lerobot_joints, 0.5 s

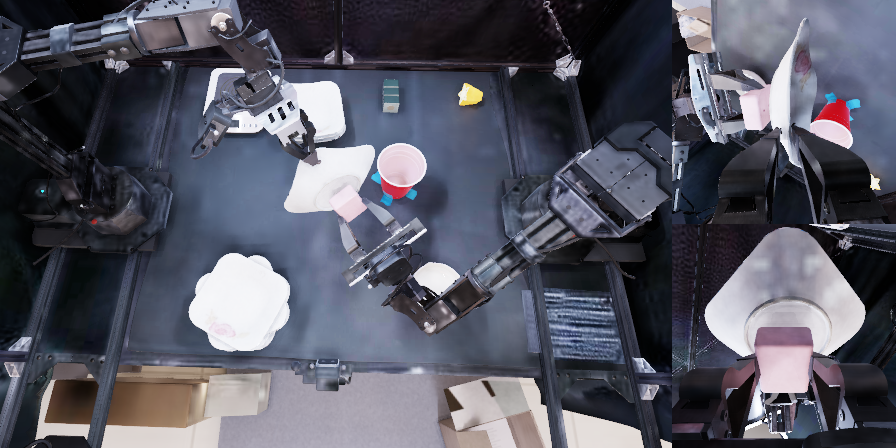R joints 38 23 21 -94 95 117, -66 -34 218, 79 60 13, -54 78 -30, 35. L joints 10 0 -4 -24 75 166, -12 32 287, -33 -38 -87, 82 33 -46, 7. Camera -314 -22 805, 35 2 -94, 3 -100 -1
{"right_j1.pos": 37.5, "right_j2.pos": 23.1, "right_j3.pos": 21.1, "right_j4.pos": -94.5, "right_j5.pos": 95.4, "right_j6.pos": 116.8, "right_grip.pos": 58, "left_j1.pos": 9.8, "left_j2.pos": -0.4, "left_j3.pos": -3.9, "left_j4.pos": -23.5, "left_j5.pos": 74.7, "left_j6.pos": 165.7, "left_grip.pos": 12}

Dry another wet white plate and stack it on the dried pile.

{"right_j1.pos": 37.4, "right_j2.pos": 23.4, "right_j3.pos": 21.1, "right_j4.pos": -94.4, "right_j5.pos": 95.4, "right_j6.pos": 116.8, "right_grip.pos": 0, "left_j1.pos": 11.5, "left_j2.pos": 0.3, "left_j3.pos": -4.0, "left_j4.pos": -24.0, "left_j5.pos": 75.3, "left_j6.pos": 166.1, "left_grip.pos": 0}
